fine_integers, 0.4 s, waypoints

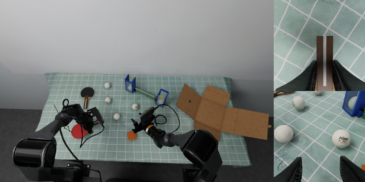R 300 2 63, 64 55 -54, 65 -76 -1, 50. L 255 258 59, 8 -14 -99, -84 -54 0, 22. Camera -7 -4 911, 50 1 -87, 3 -100 0
30032,242,6338,-23390,-8481,-12762,5012,25492,25821,5895,26786,-14673,2129,2163

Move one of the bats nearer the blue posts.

28503,2595,7086,-22307,-10259,-11961,5028,22945,21499,6591,21887,-20201,2200,0
